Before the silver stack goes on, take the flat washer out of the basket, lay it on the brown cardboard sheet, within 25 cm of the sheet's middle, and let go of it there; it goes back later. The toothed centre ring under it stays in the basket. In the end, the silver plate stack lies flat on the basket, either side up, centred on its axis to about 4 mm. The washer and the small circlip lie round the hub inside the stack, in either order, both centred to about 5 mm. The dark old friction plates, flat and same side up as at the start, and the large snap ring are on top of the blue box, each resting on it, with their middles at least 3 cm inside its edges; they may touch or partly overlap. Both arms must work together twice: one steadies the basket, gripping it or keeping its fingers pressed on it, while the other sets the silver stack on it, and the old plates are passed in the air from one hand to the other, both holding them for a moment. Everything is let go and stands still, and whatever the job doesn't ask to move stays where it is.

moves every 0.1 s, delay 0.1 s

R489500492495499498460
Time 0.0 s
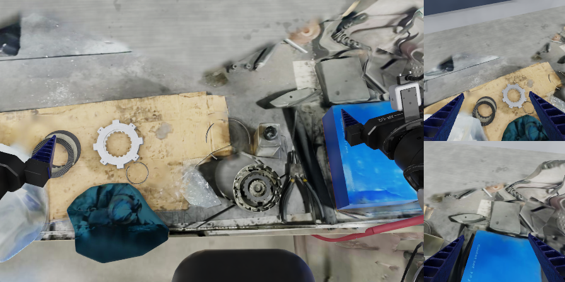C575 R579703320477560576596500529104e610701227 L425668297522555580597499474104e386642183

R479499484490497496460
R464502474486494494466e516462526
R456509467482494492485e514454533
R454516464480493489495
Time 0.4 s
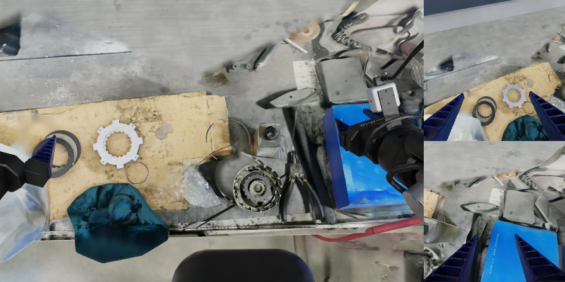C575 R566705310477577560594502533057e612690237 L425668297522555580597499474104e386642183

R453516465480492490500
R453517465481492490500e480463548
R454518466481493489500e475458546
R457520467481493488500
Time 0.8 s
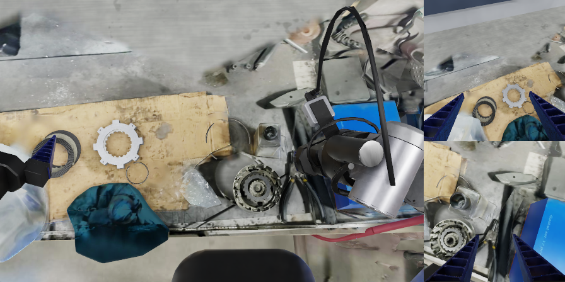C575 R548712297482592536591502541056e607678254 L425668297522555580597499474104e386642183

R456521467481493488500
R462522470483494489500e454483533
R468522475485495490500e456489525
R479518485490496493500
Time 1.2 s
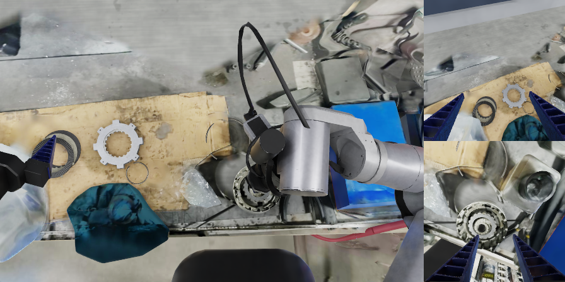C575 R530721285494599509587501549056e592669270 L425668297522555580597499474104e386642183

R488515492493498495500
R496508497497499497500
R499503499e499491502
Re503490501
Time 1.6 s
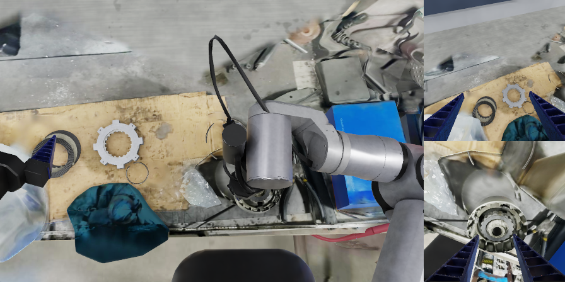C575 R525726281500600500586501552056e583670274 L425668297522555580597499474104e386642183

R502499501
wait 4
R500501500
R500503500
R501505500
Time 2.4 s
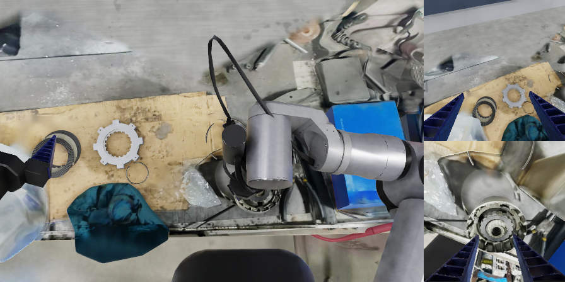C575 R526726281500600500586500552056e584667274 L425668297522555580597499474104e386642183

R501506500e505483500
R501506500e505479500
R502504502
R501505500
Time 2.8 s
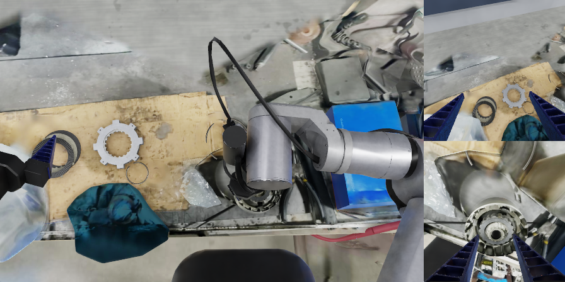C575 R526728281500600500586500552056e586662274 L425668297522555580597499474104e386642183

R500505500e502488500
R500505499e502484500
R502503501
R501503500
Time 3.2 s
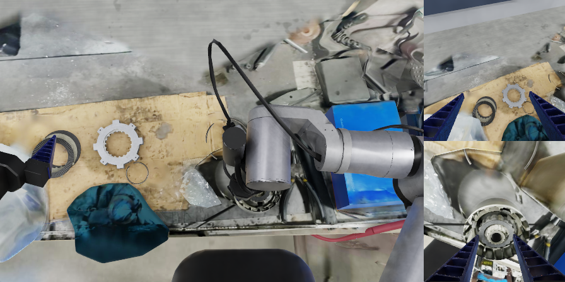C575 R526730281500600500586500552056e586659274 L425668297522555580597499474104e386642183

R500504500
R500504500e500491500
R500505499e500490500
R500500500
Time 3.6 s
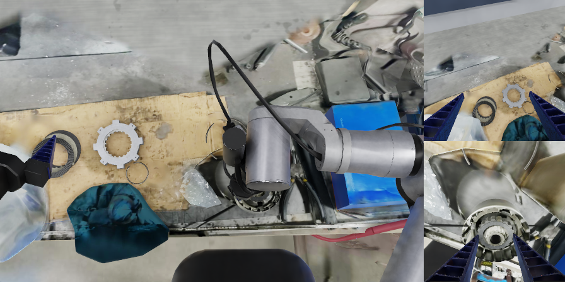C575 R526730282500600500586500552056e586657274 L425668297522555580597499474104e386642183

hold
hold
hold
R500501500500500500492
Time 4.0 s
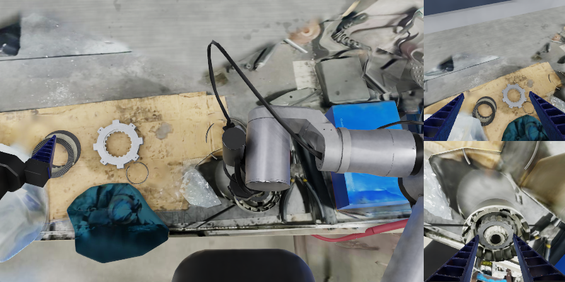C575 R526730282500600500585500552056e586656274 L425668297522555580597499474104e386642183

R500501500500500500492
R500501500500500500495
R500500500500500500495
R500500500500500500495
R500501500500500500505
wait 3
R500496500
R500491500
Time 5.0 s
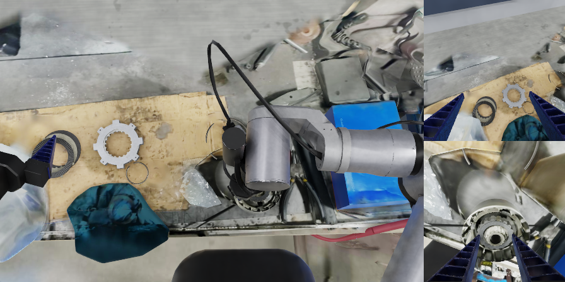C575 R526730282500600500585500552053e586656274 L425668297522555580597499474104e386642183

R500485501
R500481502
R483484507502502501500e485485504
R466489513502504501500e468487509
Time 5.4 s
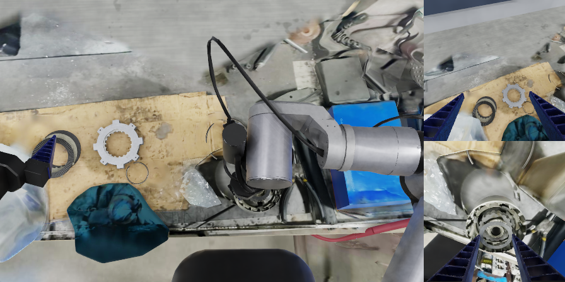C575 R525725282500600500586500551053e584653274 L425668297522555580597499474104e386642183

R453497516502504500500
R448502519502505500500
R447505519502505501500
R448507520502506501500
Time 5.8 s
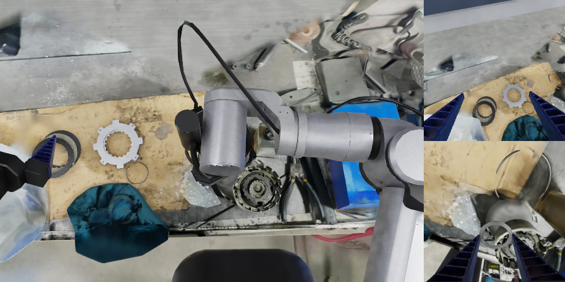C575 R506724289499600503589499547053e566651278 L425668297522555580597499474104e386642183

R448510519502506500500
R447511519503505500500
R454513517502505500500
R461514515502505501500
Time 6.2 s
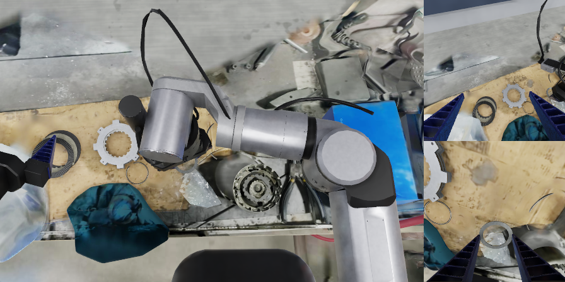C575 R484729297499600506591498540053e545654278 L425668297522555580597499474104e386642183

R476514511502504500500
R486512506
R495506503
R498501501
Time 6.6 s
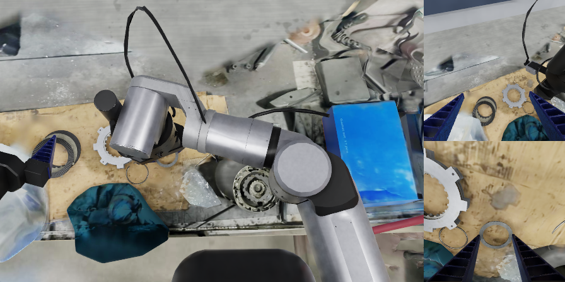C575 R475734301499600508593498537053e533657275 L425668297522555580597499474104e386642183

hold
hold
hold
hold
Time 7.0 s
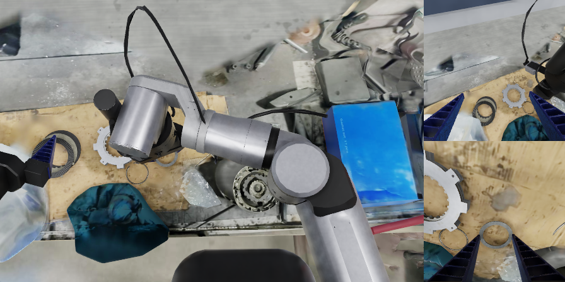C575 R475735301499600508593498536053e532658274 L425668297522555580597499474104e386642183

R500501498500501501500
R500502498
R500505499
R500506500
R500505499
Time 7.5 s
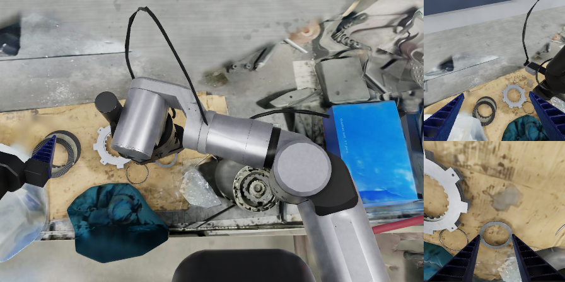C575 R475736301499600508593498536053e533658275 L425668297522555580597499474104e386642183

R500504500
R500504500
R501504500
R500504500
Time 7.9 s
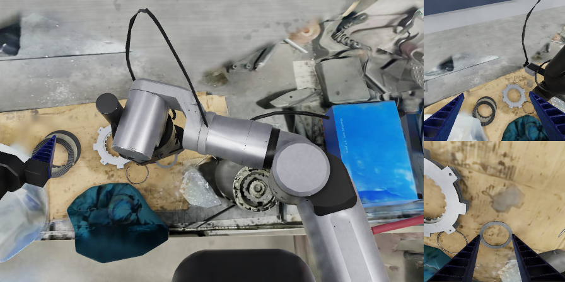C575 R475737301499600508593498536053e533659275 L425668297522555580597499474104e386642183

R500500500
hold
R500499500
hold
R500500500500500500514
R500500500500500500514
R500500500500500500509
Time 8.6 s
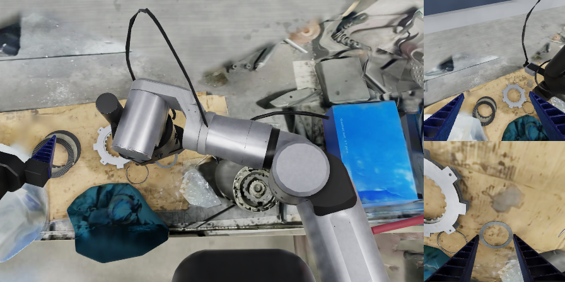C575 R475737301499600508593498536061e533659275 L425668297522555580597499474104e386642183

hold
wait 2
R500494500
R500488500
R494487490499504500460
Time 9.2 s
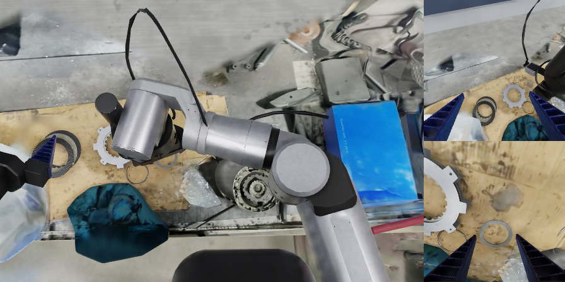C575 R475736301499600508593498536065e532658274 L425668297522555580597499474104e386642183

R488490481498509500460
R480495478497509500463
R478499482498509500483
R483503490498507501494
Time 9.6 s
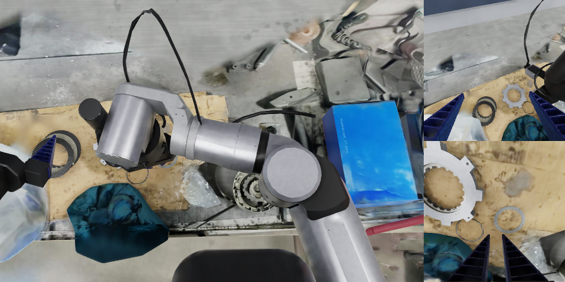C575 R469733294500600505597499525019e528657273 L425668297522555580597499474104e386642183

R489504497499504501500
R495503501
R498501500e496496497
Re498495499
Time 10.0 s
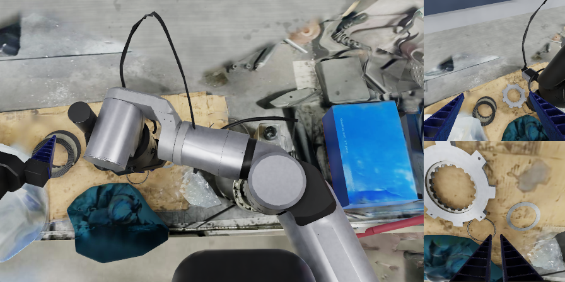C575 R465734292499600503598500520016e524658270 L425668297522555580597499474104e386642183

R501499502
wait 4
R499502500
R500505500
R500506500
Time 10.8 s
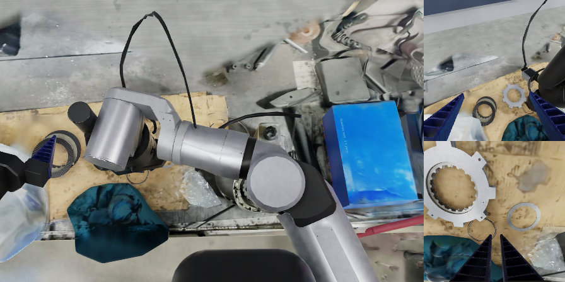C575 R465734293499600504598500519016e524657270 L425668297522555580597499474104e386642183

R500506499499500499500
R500506499
R501507500
R501505500
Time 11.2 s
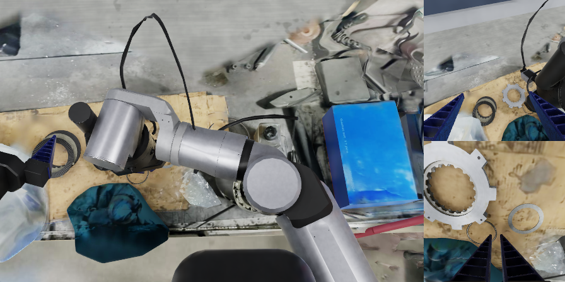C575 R465736292499600503598500519016e523658270 L425668297522555580597499474104e386642183

R500504500
R500504500
R500505499
R500505499e499496499
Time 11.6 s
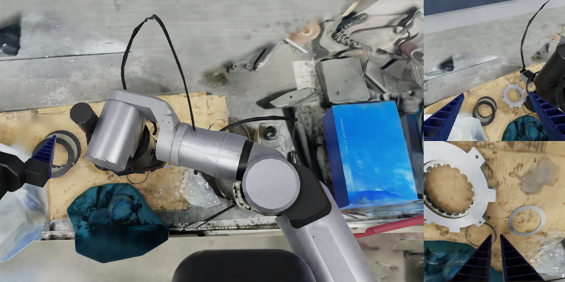C575 R465737293500600503598500519016e523658270 L425668297522555580597499474104e386642183

R500505499e499496499
R500500500
hold
hold
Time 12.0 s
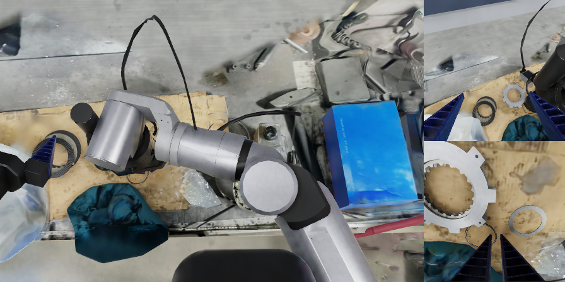C575 R465738293499600503598500519016e522657269 L425668297522555580597499474104e386642183

hold
R500501500500500500484
R500501500500500500484
R500501500500500500495
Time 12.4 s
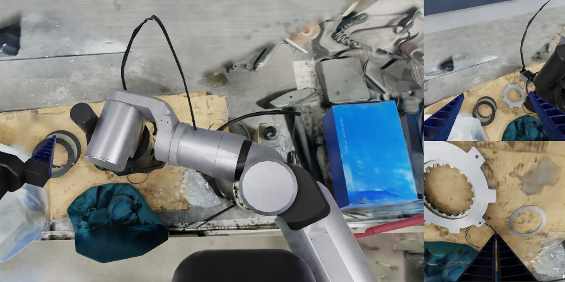C575 R465738293500600503598500519003e522657269 L425668297522555580597499474104e386642183

hold
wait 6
R500493500
R500485500
R516480499500496500499
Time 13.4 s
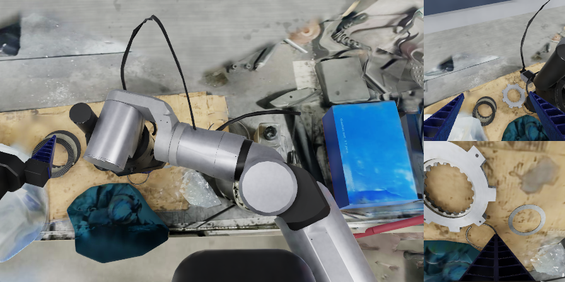C575 R465736292500600503598499519002e524656270 L425668297522555580597499474104e386642183

R533480499500492500499
R547483496499489500499
R551486493498488500499
R555489493499487500499
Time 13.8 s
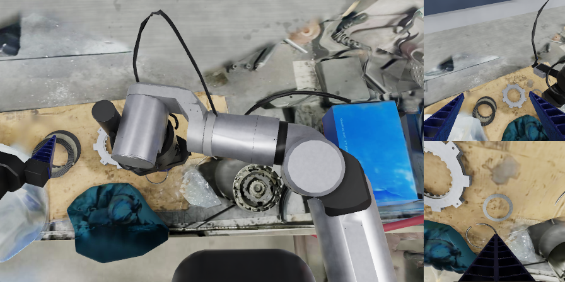C575 R479729292500600503595500530002e539650276 L425668297522555580597499474104e386642183

R554490494499487500499
R555491494499487500499
R555492494499488500499
R555494494499488499499e553503496
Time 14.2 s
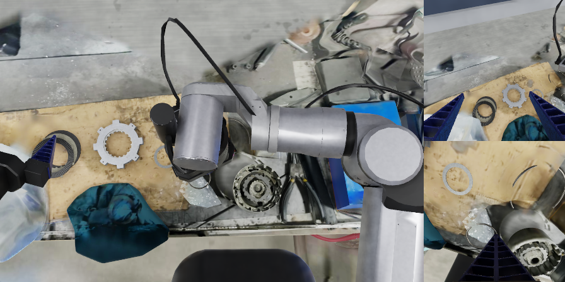C575 R505724289499600501587500549002e565647278 L425668297522555580597499474104e386642183

R555496494499488499499e552504492
R549499494499489500499
R544501495499491500499
R530505496499494500499
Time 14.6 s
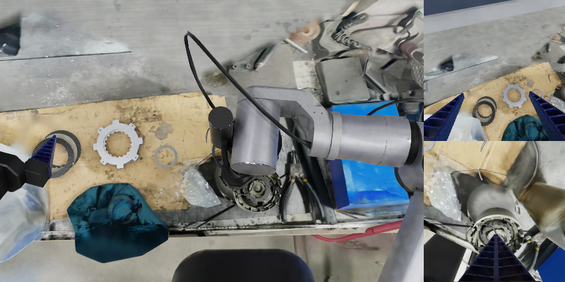C575 R524723286500600500579500561002e581647274 L425668297522555580597499474104e386642183

R518508498500496500499
R507506499
R503502499
hold
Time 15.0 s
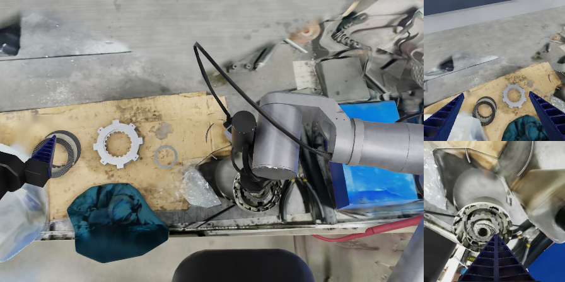C575 R530725285500600499575500566002e588648272 L425668297522555580597499474104e386642183

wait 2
R500502501
R500503501
R501505501
R500506501
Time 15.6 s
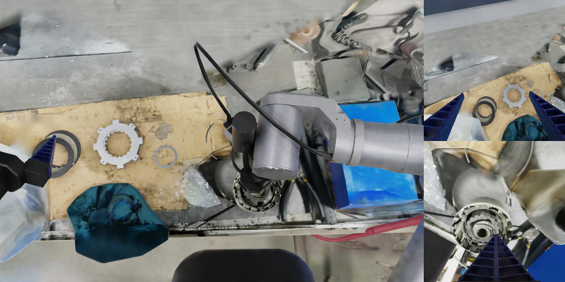C575 R530726286500600500576500565002e588648272 L425668297522555580597499474104e386642183

R500506500
R500504500
R500503500
R500504500
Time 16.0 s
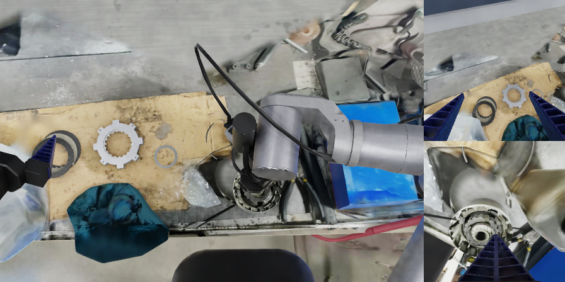C575 R530728286500600500576500565002e588649272 L425668297522555580597499474104e386642183

R500504500
R500504499
R499502499
hold
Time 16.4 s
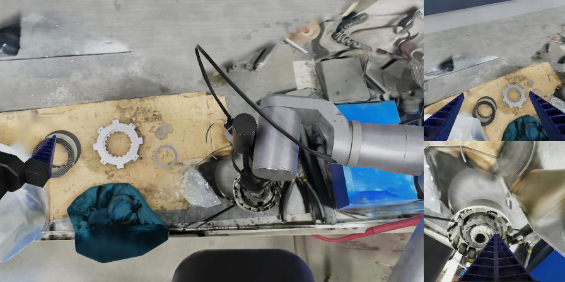C575 R530729286500600500576500565002e588650272 L425668297522555580597499474104e386642183

hold
hold
R500500500500500500514 L497510506494501502460
R500500500500500500507 L494519513488503504460
R500493500 L490535518481505506460
